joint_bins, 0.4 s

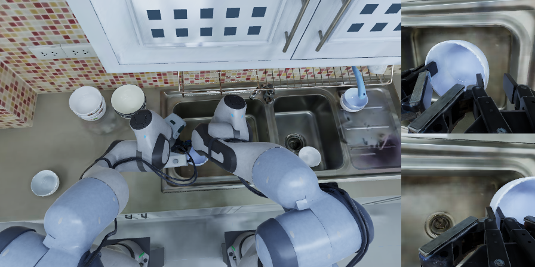R joints 45 -8 -31 -148 14 135 3, 378 -108 136, -17 21 -96, 0 98 22, 7. L joints -19 -10 -9 -150 -27 144 -7, 378 3 168, -1 -27 -96, 1 96 -27, 32. Camera 58 -53 1210, 35 -2 -93, -6 -100 0

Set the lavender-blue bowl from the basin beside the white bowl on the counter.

125 128 130 128 129 128 127 0 128 128 128 128 128 128 128 92
